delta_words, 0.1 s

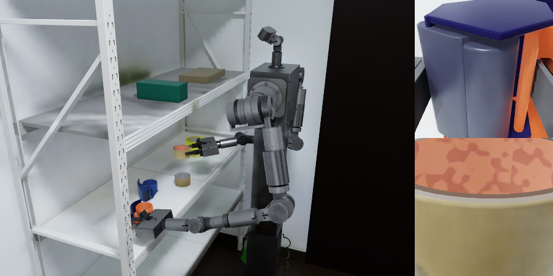R -106 714 1765, -98 14 -14, -14 0 99, 79. L -313 844 1296, -90 20 39, 40 -2 92, 39. Camera 900, 0 34 94, 100 0 0

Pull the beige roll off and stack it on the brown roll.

R left 1 up 2 near 1 tipaway 0 close 8 L left 11 up 2 near 48 tipnear 1 ccw 3 close 39
